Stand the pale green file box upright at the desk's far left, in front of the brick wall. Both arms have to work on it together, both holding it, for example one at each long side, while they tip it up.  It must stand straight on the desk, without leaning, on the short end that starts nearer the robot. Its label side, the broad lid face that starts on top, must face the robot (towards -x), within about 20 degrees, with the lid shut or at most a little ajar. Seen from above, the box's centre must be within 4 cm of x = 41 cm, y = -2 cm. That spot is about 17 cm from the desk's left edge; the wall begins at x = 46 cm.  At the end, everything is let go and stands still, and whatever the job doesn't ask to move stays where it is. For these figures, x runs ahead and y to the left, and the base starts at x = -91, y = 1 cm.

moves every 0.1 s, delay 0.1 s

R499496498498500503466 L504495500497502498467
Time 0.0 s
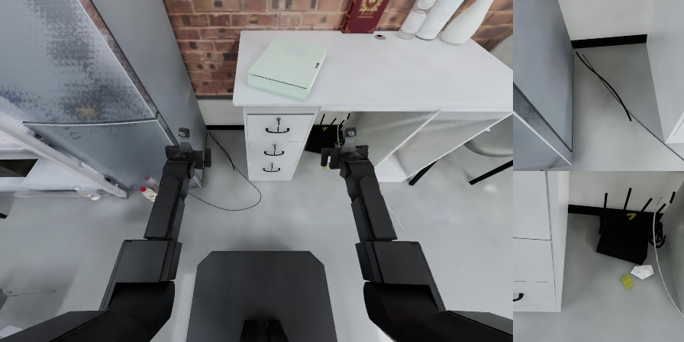C560 R578628347512554584599484496099e581605230 L443630350494553585599512499099e434606232

R495490496496499507466 L507492500494504496466
R495480495494500511480 L513479503493506493480
R496471494493500513500 L516468506492508491500
R495465497494500514500 L514460510493508491500
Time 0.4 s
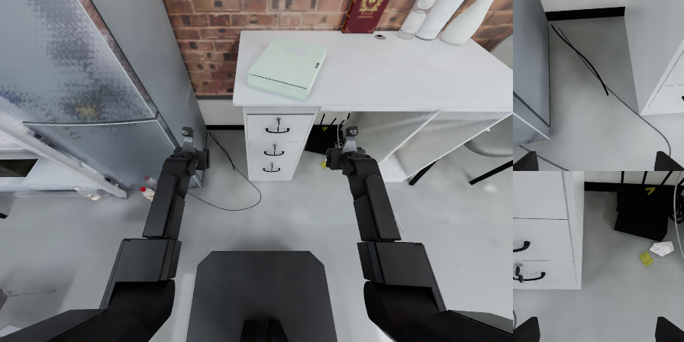C560 R575628342502567574600499499065e581605230 L451629347509567574599499489065e434606235

R496462500494500515500 L510462510492508491500
R496460502495500515500 L510466509492508491500
R496460501494500514500 L510468509491507492500
R495463500494500514500 L511468509491507491500
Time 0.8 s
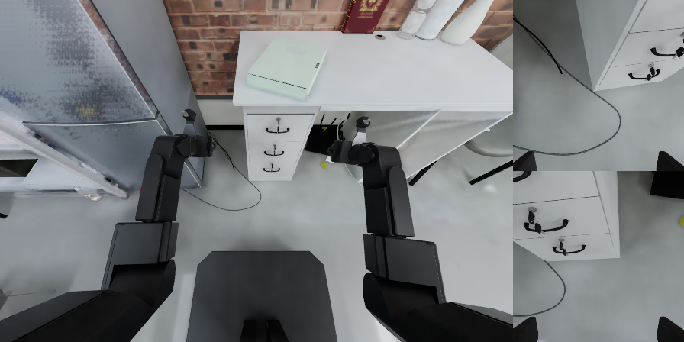C560 R573619338485577562598521499065e581605233 L459619348528576558596481479065e433603245

R495462501495501514500 L513467510491507490500
R495464500494501515500 L513470510490507490500
R494464500494500515500e514492520 L515473511490507490500e491484534
R493465500494500515500e527487519 L517477512488507490500e488481535
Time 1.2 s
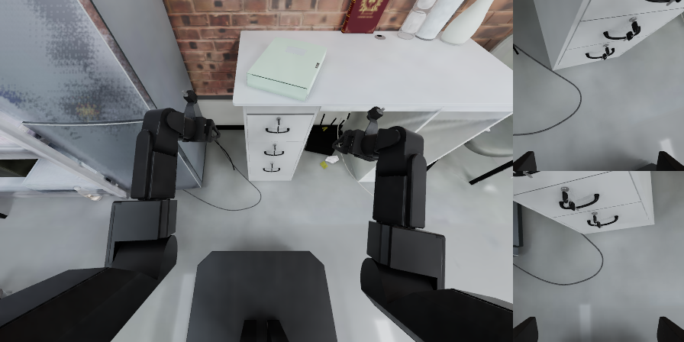C560 R570609336466579551590543492065e585603239 L466606350547577543588462473065e432599257

R496467497492498511500 L516481509487510493500
R497467497493498511500 L513479512488508492500
R495468496493497510500 L513480512488508492500e462460537
R493470495492498512500e546467515 L509482512487509495500e463455538
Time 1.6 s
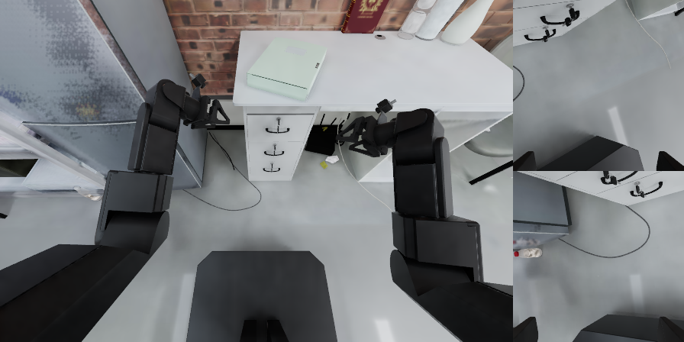C560 R568600332448576538578561485065e600595244 L477596352565573520575442469065e426589270

R493470496492497512500e539469515 L507483513487508496500
R496470495492497511500 L513481514487508493500
R494470495492498512500 L514482515486508492500e490454536
R493475497494499510500e517481510 L505488515489505496500e491459529
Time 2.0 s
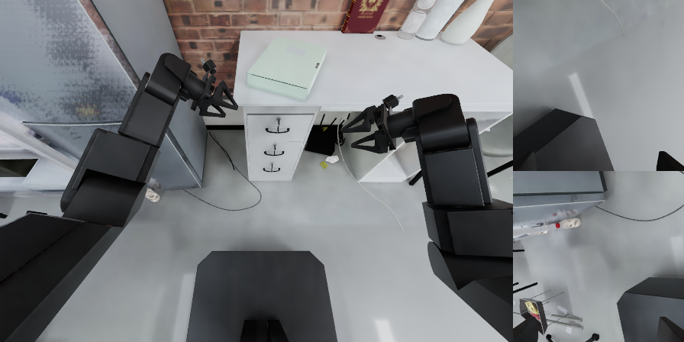C560 R565590329431568525564573476065e612586247 L486587354576565495561426470065e419574284

R497480499497499506500e516482508 L496493516492502500500
R499487500 L496499508495500499500
R499492502 L496504504
R498494502 L497502502
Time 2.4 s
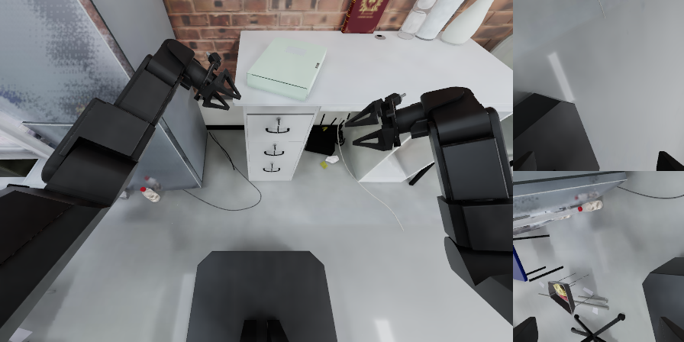C560 R564587328427565522559576473065e616582248 L485585358576564490560424474065e418565290

R498494502 L498501502
R498494502 L498501502
R498494502 L498501502
R499494502 L498501501
R499496501 L498501501
R500498500
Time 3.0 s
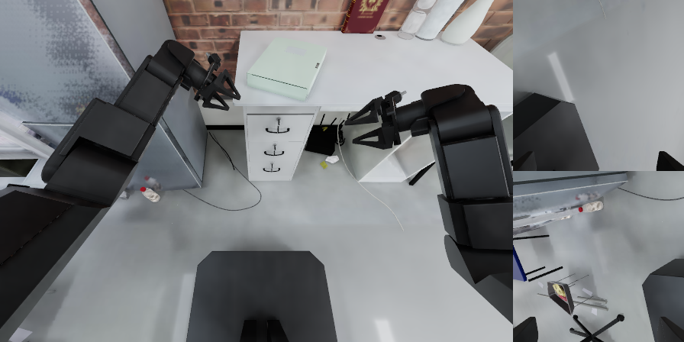C560 R564585329427565523560576475065e616582249 L485585358576564490560424475065e418565290

hold
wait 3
B505500500
B510499500
B515498500
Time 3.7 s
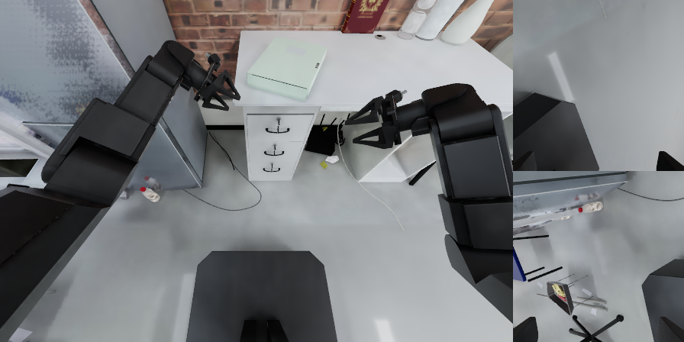C560 R564585328427565523560576475065e616581250 L485586358576564490560424475065e418565291

B518498499
B520497499
B520497500
B520497500
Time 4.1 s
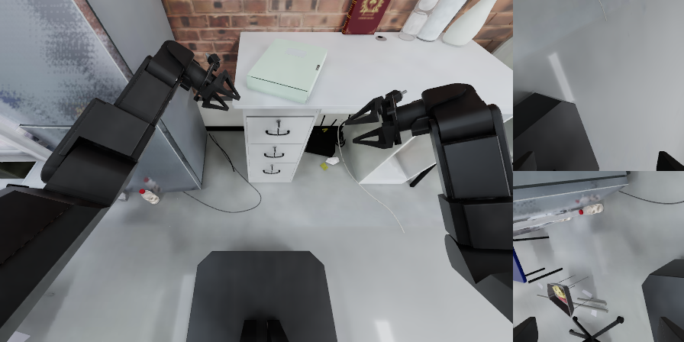C560 R564585328427565523560576475065e616581249 L485586358576564490560424475065e418565290

B520497499
B520497499
B520497499
B520497499
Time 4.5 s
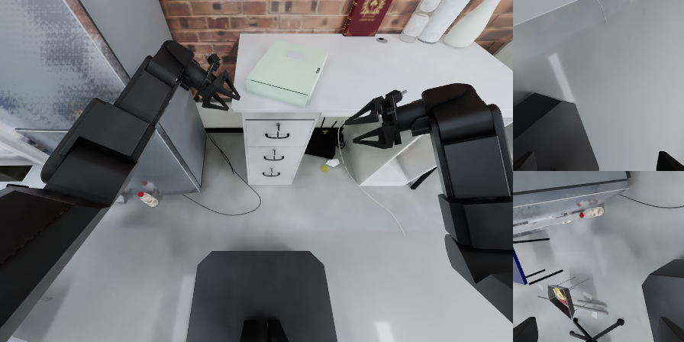C560 R564585328428565523560576475065e616581249 L485586358576564490560424475065e418565290

B520497499
B520497499
B520497499
B520497499
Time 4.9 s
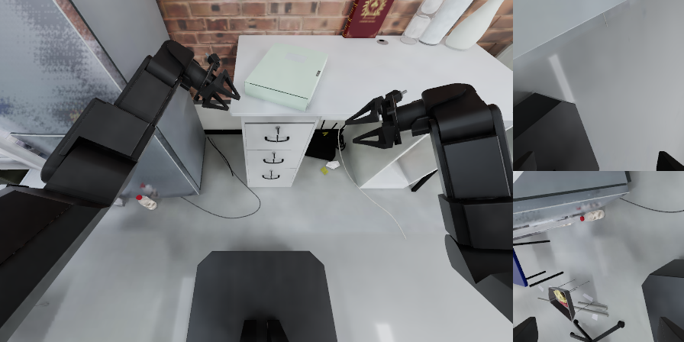C560 R564585328428565523560576475065e616581249 L485586358576564490560424475065e418565290

B520497499
B520497499
B520497499
B520497499
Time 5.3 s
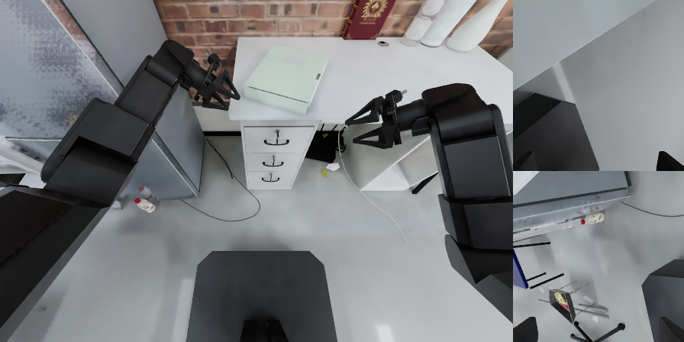C560 R564585329428565523560576475065e616581249 L485586358576564490560424475065e418565290

B520497499
B520497500
B520497499
B520496499
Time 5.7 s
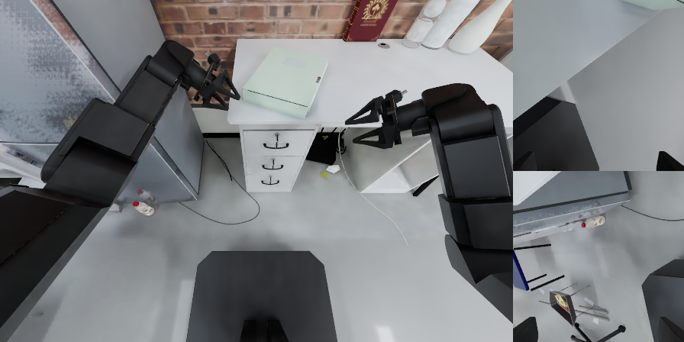C560 R564585329428565523560576475065e616581249 L485586358576564490560424475065e418565290

B520496500
B520496499
B521497499
B521497499
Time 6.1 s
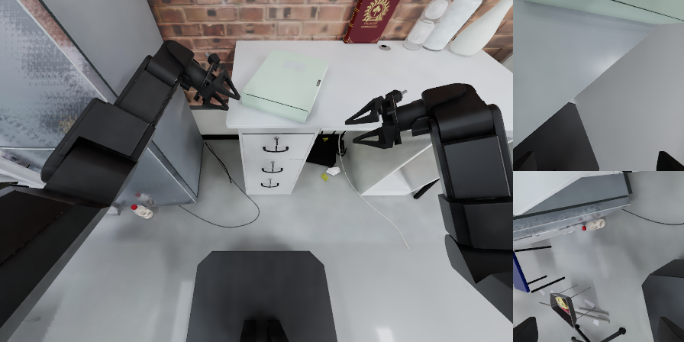C560 R564585329428565523560576475065e616581249 L485586358576564490560424475065e418565290

B521497499
B520497499
B520497499
B520497499
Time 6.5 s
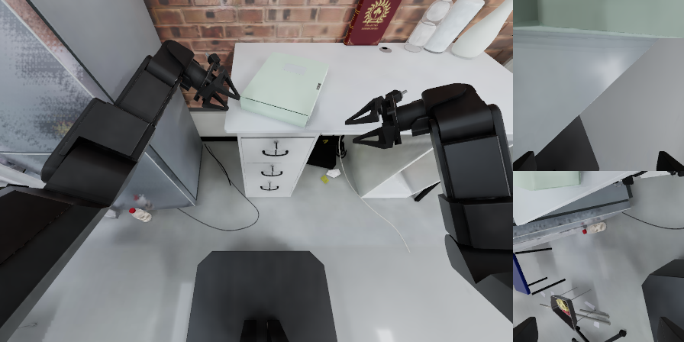C560 R564585329428565523560576475065e616581249 L485586358576564490560424475065e418565290

B520497499
B520497499
B520497500
B520497499
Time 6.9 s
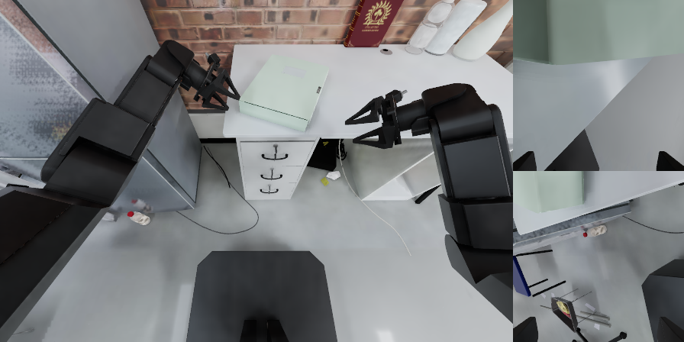C560 R564585329428565523560576475065e616581249 L485586358576564490560424475065e418565290

B520497499
B520497499
B520497499
B520497499
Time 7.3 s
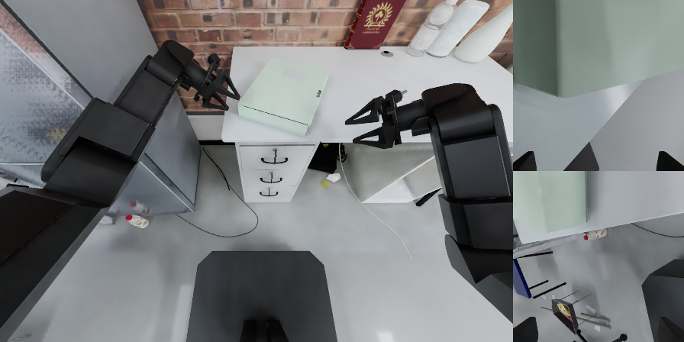C560 R564585329428565523560576475065e616581249 L485586358576564490560424475065e418565290

B520497499
B520497499
B520497499
B520496499
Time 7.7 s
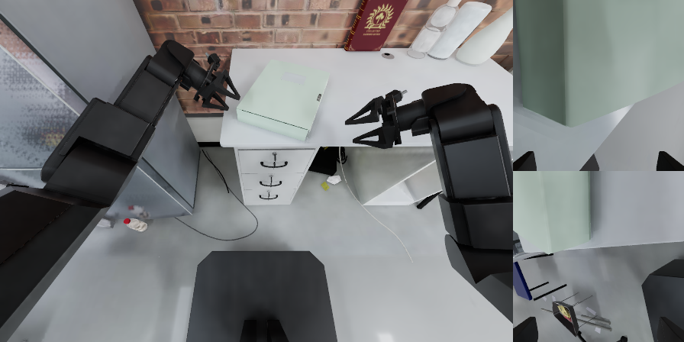C560 R564585329428565523560576475065e616581249 L485586358576564490560424475065e418565290

B520496499
B520497499
B520497499
B520497500
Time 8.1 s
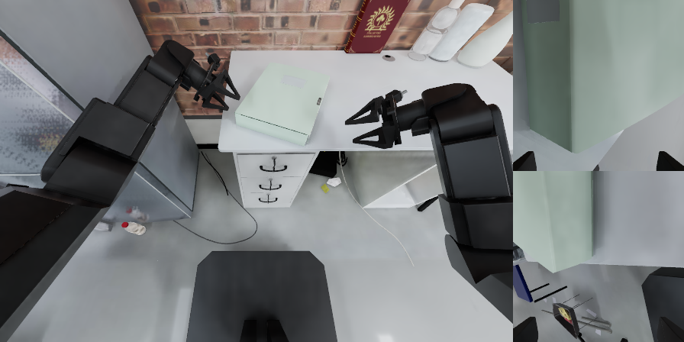C560 R564585329428565523560576475065e616581249 L485586358576564490560424475065e418565290

B520497500
B520497499
B520497499
B520497499
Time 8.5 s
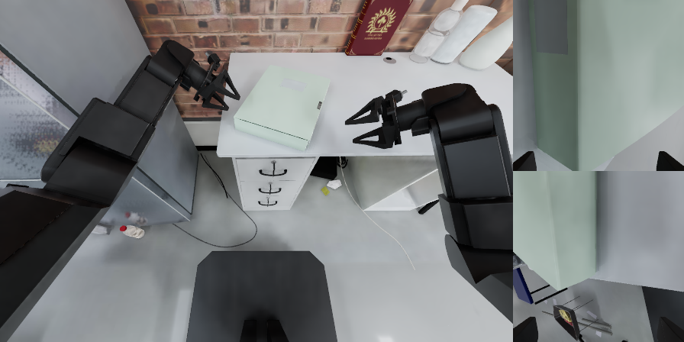C560 R564585329428565523560576475065e616581249 L485586358576564490560424475065e418565290

B520497499
B520497499
B520497499
B520497499
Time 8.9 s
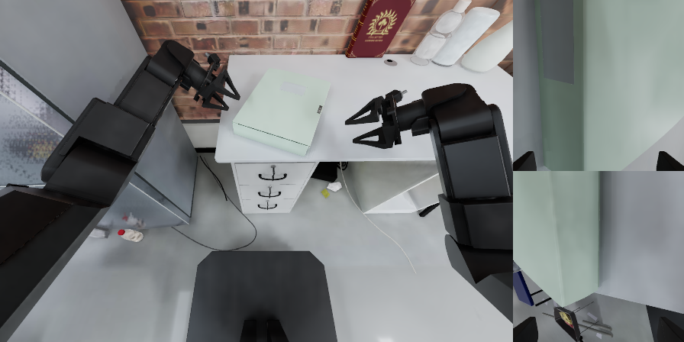C560 R564585329428565523560576475065e616581249 L485586358576564490560424475065e418565290

B520497499
B520497500
B520496500
B520496499
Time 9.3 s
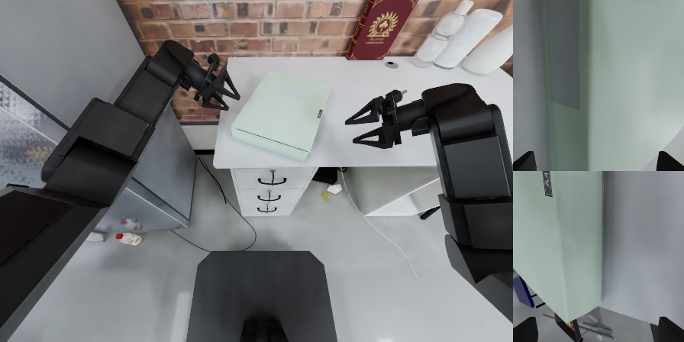C560 R564585329428565523560576475065e616581249 L485586358576564490560424475065e418565290

B520496499
B521497499
B521497499
B521497499
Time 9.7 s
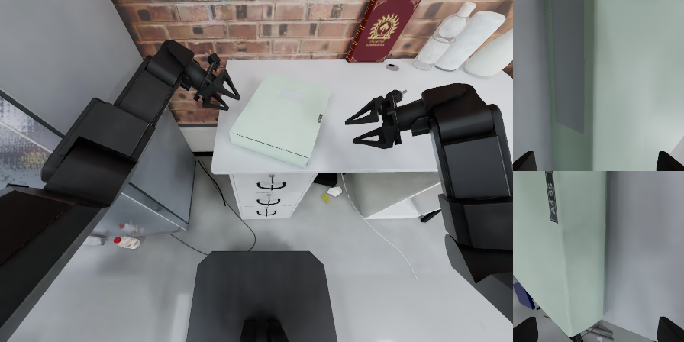C560 R564585329428565523560576475065e616581249 L485586358576564490560424475065e418565290

B520497499
B520497499
B520497499
B520497499
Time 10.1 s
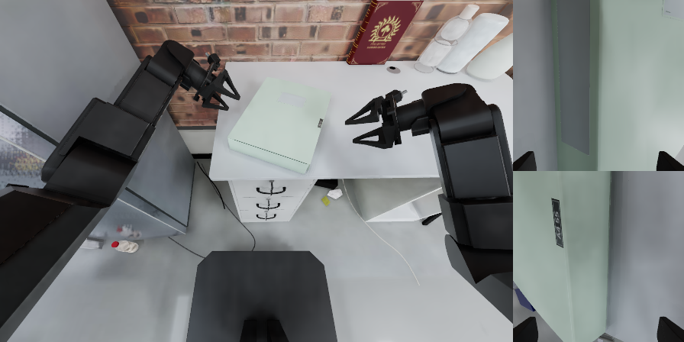C560 R564585329428565523560576475065e616581249 L485586358576564490560424475065e418565290

B520497499
B520497499
B520497499
B520497499
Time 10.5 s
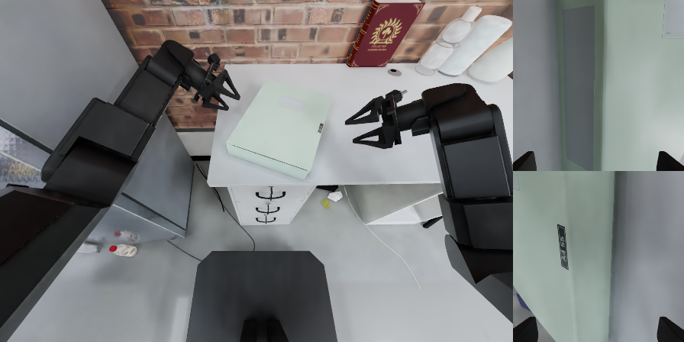C560 R564585329428565523560576475065e616581249 L485586358576564490560424475065e418565290

B520497499
B520497500
B520497499
B520497499
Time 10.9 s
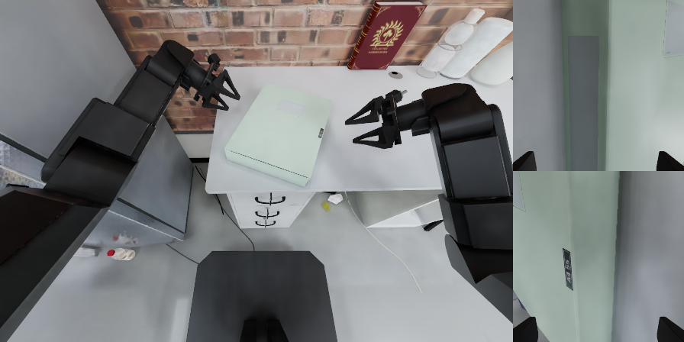C560 R564585329428565523560576475065e616581249 L485586358576564490560424475065e418565290

B520497499
B520497499
B520497499
B520497499
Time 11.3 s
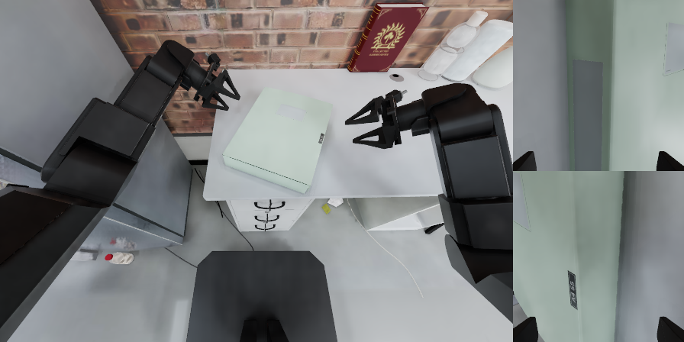C560 R564585329428565523560576475065e616581249 L485586358576564490560424475065e418565290

B520496499
B520496499
B520496500
B520497499
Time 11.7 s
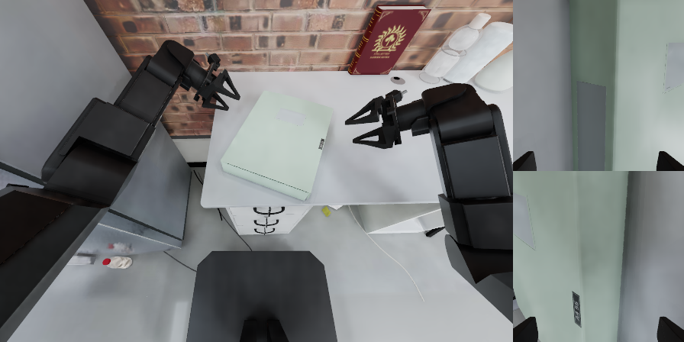C560 R564585329428565523560576475065e616581249 L485586358576564490560424475065e418565290

B520497499
B520497499
B521497499
B521497499
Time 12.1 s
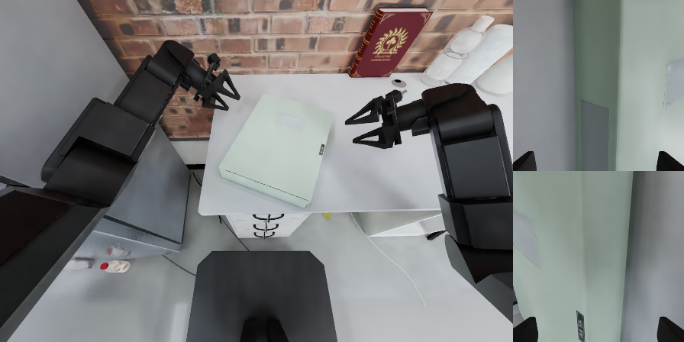C560 R564585329428565523560576475065e616581249 L485586358576564490560424475066e418565290

B521497499
B520497499
B515498500
B510498500
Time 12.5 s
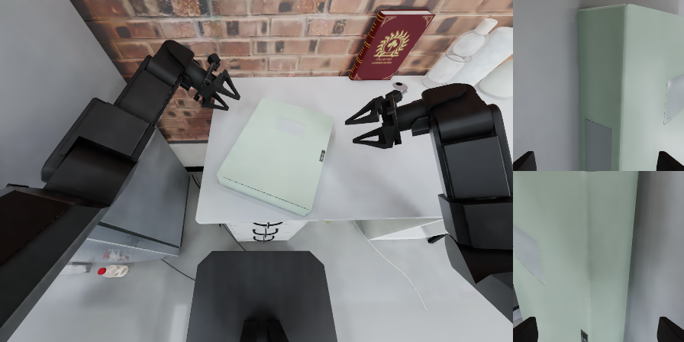C560 R564585329428565523560576475065e616581248 L485586358576564490560424475066e418565290

B505499500
hold
hold
hold
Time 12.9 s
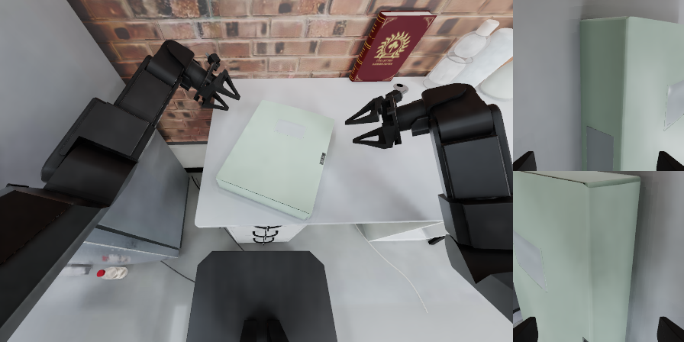C560 R564585329428565523560576475065e616581249 L485586358576564490560424475066e418565290

R496502499 L506502497
R492505499 L511505495
R484509497e503496501 L521509490e500498501
R478514495499499500500e504496500 L529514485500503500500e500498501
R478517491498498498500 L530517480500505503500
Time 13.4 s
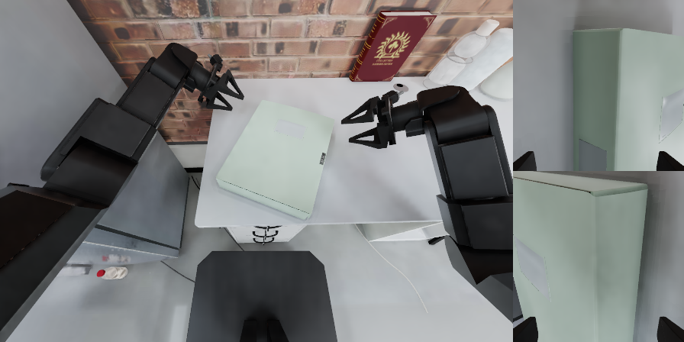C560 R559588329427564524559577474065e616581250 L491588357577563490560424475066e418565291

R482514494 L525513484
R484511493 L521509486
R482513494e502497502 L523512486499503499500e502497503
R481515497e503496504 L522512490e502493505
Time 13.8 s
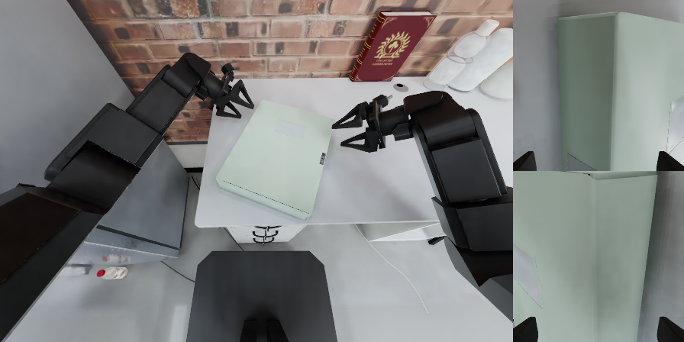C560 R555590330428564527559577475065e616581250 L498591354578562491559423476066e419566291

R484518495497497499500 L515512491500503503500
R492511501 L509505497
R492507501 L509504497
R492506501 L510504496e501493505
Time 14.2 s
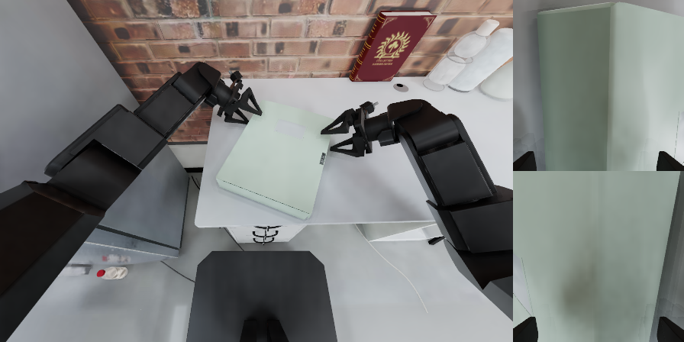C560 R551594328428566523561575475065e616580251 L501595352576564490560424475066e420564292

R490506502e499498505 L512505495e501493505
R488506502e498499506 L508505495500502502500
R490506501 L507504497
R492506503 L509505496
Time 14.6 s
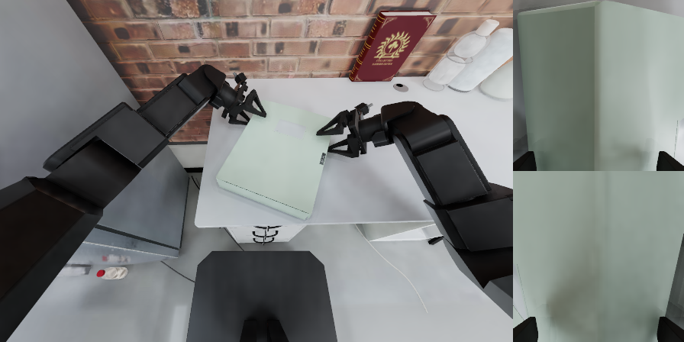C560 R549595329428566523561575475065e616580252 L504596351576564490560424475066e420563293

R493505501 L507505496
R492503500 L507503496
R493502500 L507503496e502498502
R493502500 L507503496
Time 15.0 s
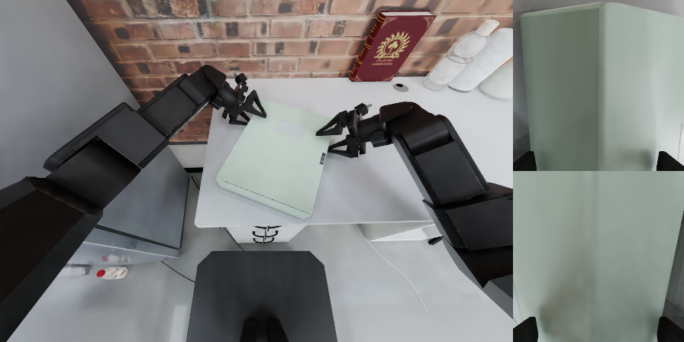C560 R549596329429566524561575474065e616580252 L504596352576564491560424475066e420563293

R493502500 L506503495
R493502500 L505503495
R493502500 L505502496
R493502500 L505502496
R493502500 L505502496
R493502499 L505502496
R493501499 L505502496
R493502499 L505503496
R493502499 L504503496
R493501499 L504503496
R493502499 L504503496
R493502499 L504503496
R492501500499500501483 L505502496499501500483
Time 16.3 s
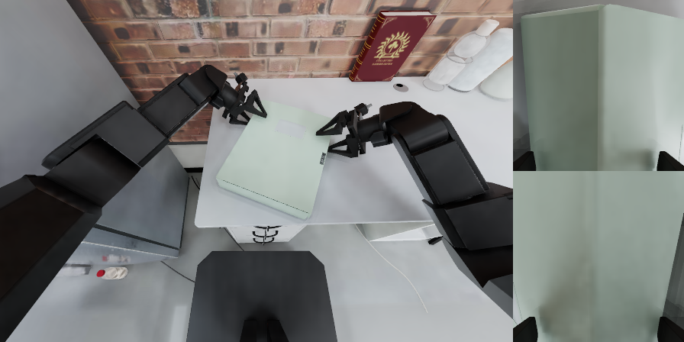C560 R549596329429566524561575474066e616580253 L504596352576565490561425475066e420562294

R490500501499500501483 L507502495500501500483
R489492501502498500487 L507494495502501499486
R488486500505498499488 L507487493505502498487
R487477500509497497490 L507477492509502497490
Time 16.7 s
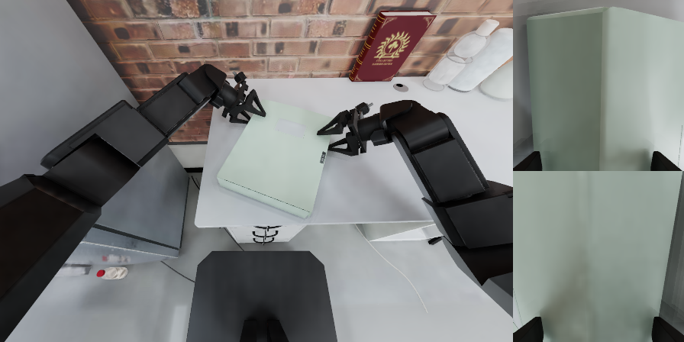C560 R550596331431568526562573472055e616579254 L503595353576565494562426475055e419562293

R487469499512495496494 L508467491513503495495
R487457501517494495500 L509455491517503492500
R487451503520494494500 L510449491520503491500
R486451503521493493500 L508448492521503491500
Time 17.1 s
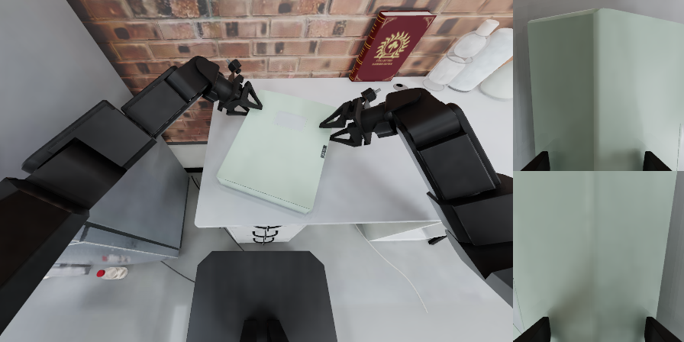C560 R549585333437569536569571486051e617576257 L501584354579561508559429463051e414561291

R486454505521493493500 L508449493521502492500
R485457506520492493500 L507452494521501492500
R484459508520492494500 L506454494521501492500
R483462511520492494500 L505457497520501493500
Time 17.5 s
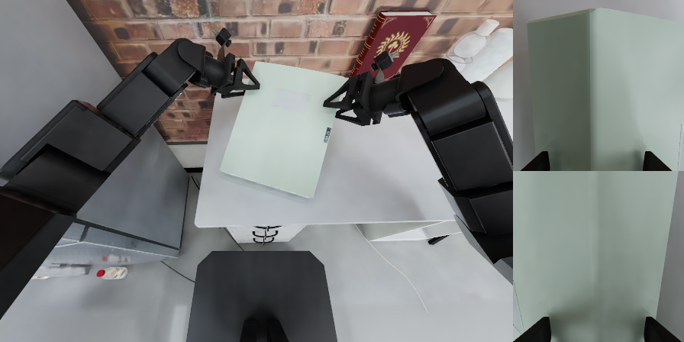C560 R547570339443565551577563507051e619570263 L499569358582550528556436448051e408560288

R483464512519492494500 L505459498520501494500
R483467514519492494500 L504461500521501494500
R483469517519492495500 L504462501521500494500
R483475520518492495500 L503467504520500494500
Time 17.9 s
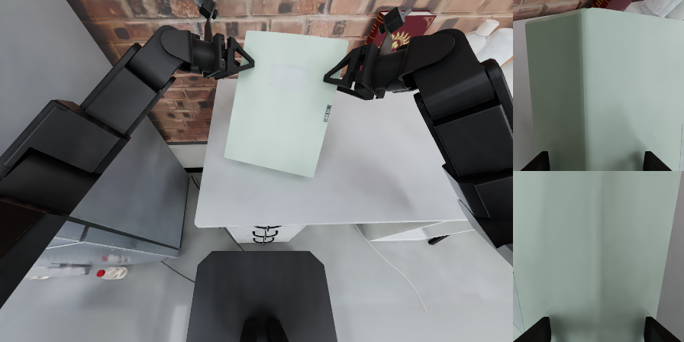C560 R545558347445555563582550527051e618565268 L496557363582536544557449436051e406560286

R482477523518493495500 L502469505520500494500
R479480525518493496500e486500516 L500472509520499495500
R477482526518492497500e483502517 L499475512520498496500e507507501
R476484527517492498500 L499476515519498496500e509506503
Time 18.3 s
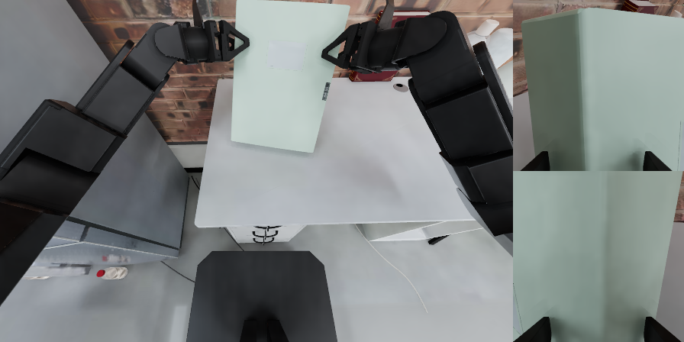C560 R542549359445541573584533544051e617563273 L492548369581518556559467426051e406560286

R478482528517493498500 L501476516518498494500
R481488517510495499500 L505483508511500496500
R480490517510495499500 L504482509511500497500
R478486522515493498500 L502476515518499497500
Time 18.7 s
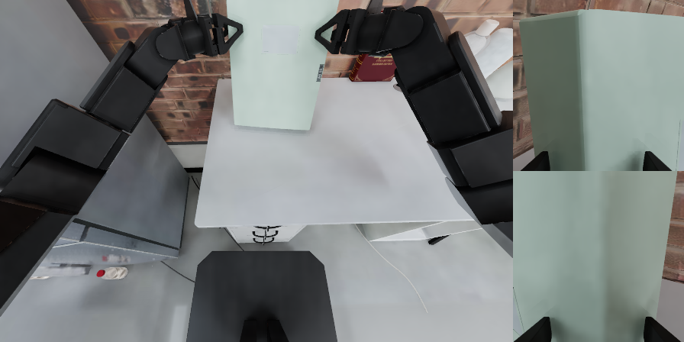C560 R540544369444529578583520553050e613561278 L489544376578504563562478424051e407561286

R479490516510494499500 L504478512513499497500
R480492518509495500500 L503478513511499497500
R478490523512494499500 L501475516515499497500
R479492518507495500500 L503479513510500498500
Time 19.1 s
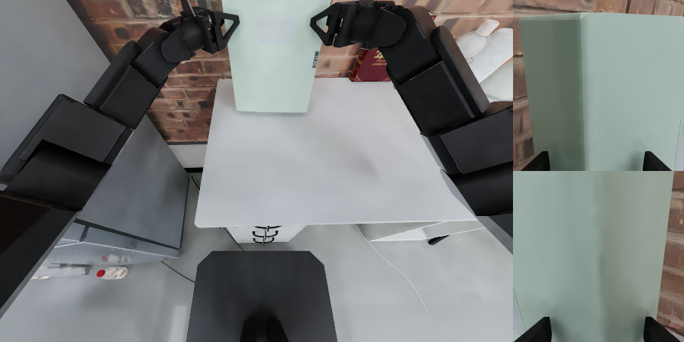C560 R537541379441517579581508559050e610559282 L486541383574491566566490425051e409560288

R479494518506495500500 L503479514508499498500
R479494523509494500500 L502479517511499498500
R476494530506494500500 L500481523510498498500
R475495529504495500500 L500483523507497499500
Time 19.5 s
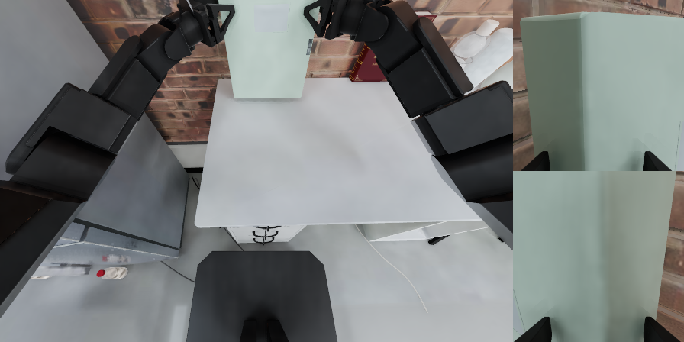C560 R534538389438510578578502562050e605555289 L483538392571483569569497428051e412557292

R478498527503495500500e473489522 L502487521504498500500
R480500523500495500500 L503490518503499500500
R483498514499497502500 L506490511
R485494511501497501500 L507490508502501500500
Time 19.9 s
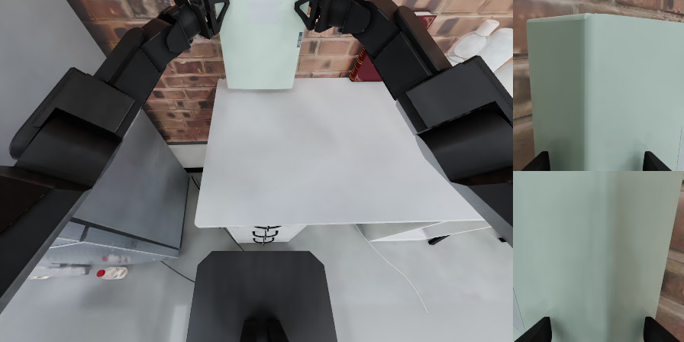C560 R531540400436510576577501564050e598551296 L480537400567481572573498432050e415554296

R484496509502496501500 L506492508502501500500
R484498510 L505492509502500500500
R484498504 L506491505
R485498502 L506491503
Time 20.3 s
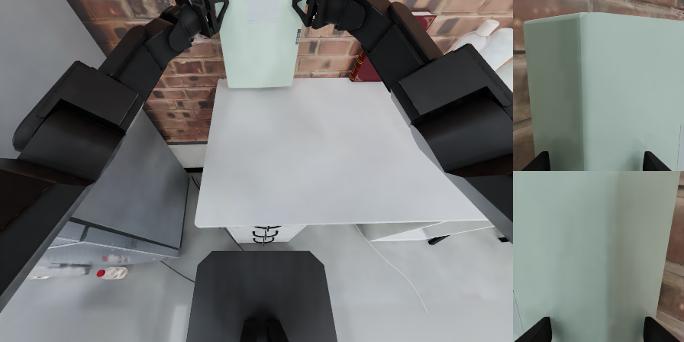C560 R530541404435509575576501565050e595548299 L479539403565481573574498433050e417552298

R486497502501497500500 L506490503502501500500
R485497503 L505490504
R486496504 L505490504503500500500
R486496501 L505489502503501500500
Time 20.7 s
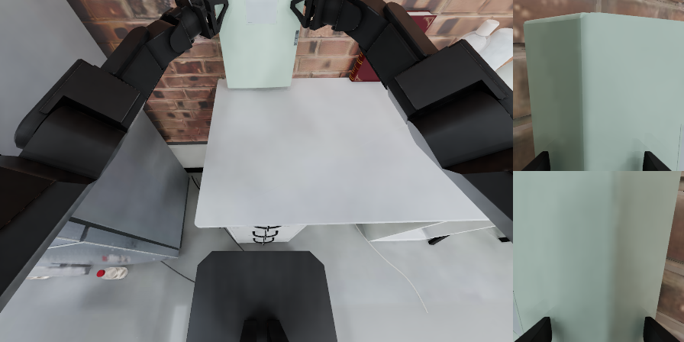C560 R530542406435509575575501566050e593546300 L478540405565481574575498434050e418551298

R487497501 L506490502502501500500
R487497501 L505489502503500500500
R487495500 L505488502
R487494498 L506487500
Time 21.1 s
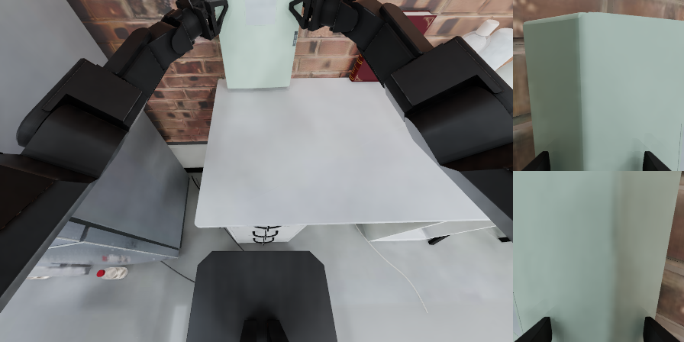C560 R529543408435509575576501566050e591545301 L478541406564481575576498435050e419551299

R488493496 L506487499
R488492496 L506486499
R488492496 L506486499
R488492496 L506487499
R488493496 L506488499
